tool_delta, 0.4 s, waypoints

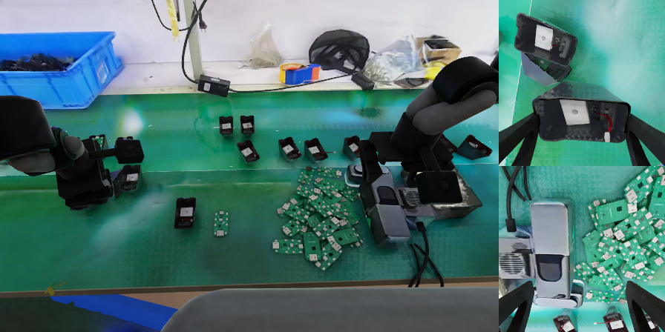R 252 344 292, 3 100 0, -100 3 3, 78. L -314 391 324, -14 95 29, 40 32 -86, 71. Base. Camera 505, 0 72 69, 100 1 0

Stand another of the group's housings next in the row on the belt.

R500500500500500500499 L562455513500504510483 B500500500
